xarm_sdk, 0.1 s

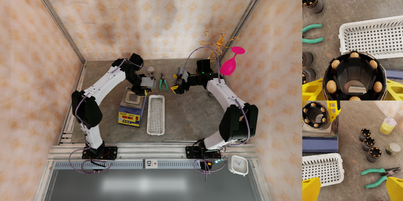R 364 -136 211, 29 81 -51, 96 -26 13, 78. L 331 33 183, 3 -48 -88, -98 16 -12, 50. Camera -115 3 852, 49 0 -87, 0 -100 0
right.set_servo_cartesian([363.6, -135.5, 211.4, 165.6, -58.2, 87.2])
right.set_gripper_position(712)
left.set_servo_cartesian([331.4, 33.4, 183.2, -172.3, -27.6, -102.6])
left.set_gripper_position(457)

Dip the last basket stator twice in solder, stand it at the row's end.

right.set_servo_cartesian([385.7, -160.5, 192.2, 165.8, -55.2, 75.1])
right.set_gripper_position(714)
left.set_servo_cartesian([336.3, 60.8, 189.3, -168.0, -14.5, -110.6])
left.set_gripper_position(83)
